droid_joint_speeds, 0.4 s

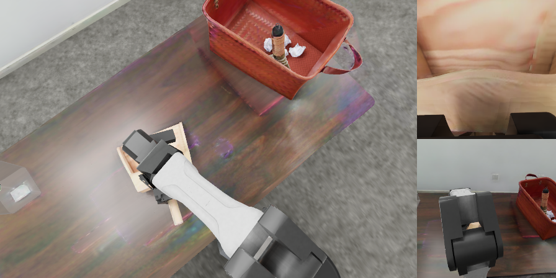R joints -6 93 60 -54 -9 31, -24 251 53, -16 7 -98, 78 -60 -17, 20. Camera 13 162 757, 21 13 -97, 55 -84 0

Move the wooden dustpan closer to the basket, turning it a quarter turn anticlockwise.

[-0.08, -0.20, -0.28, -0.01, -0.05, -0.45, 1.00]
